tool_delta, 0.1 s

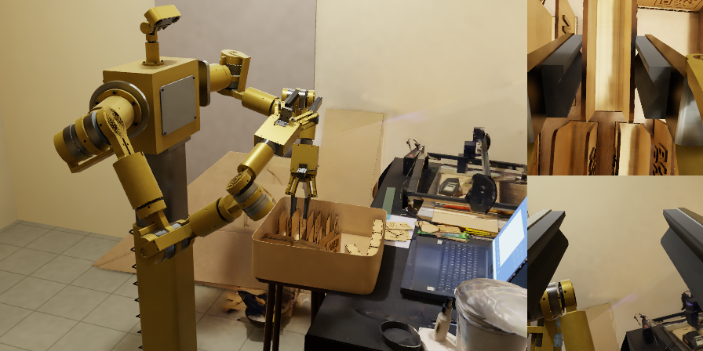R 119 355 1584, 47 -35 81, 88 21 -43, 54. L 114 772 1753, -10 91 -39, -97 -1 24, 28. Camera 903, 0 34 94, 100 0 0

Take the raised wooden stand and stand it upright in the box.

R498500501500499500502 L494500513500500500496
